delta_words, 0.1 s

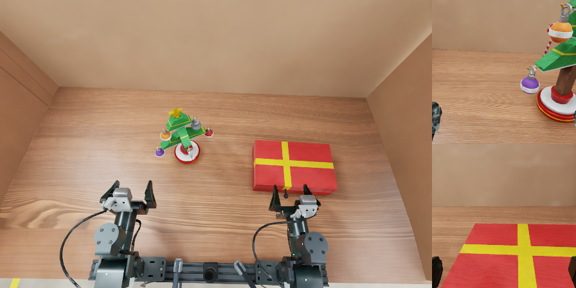R 233 684 183, -2 4 100, 100 4 1, 95. L -267 678 197, 1 10 99, 100 -2 -1, 94. Camera 862, 0 89 45, 100 1 0

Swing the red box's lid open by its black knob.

R right 3 down 5 away 1 tipnear 4 cw 1 close 10
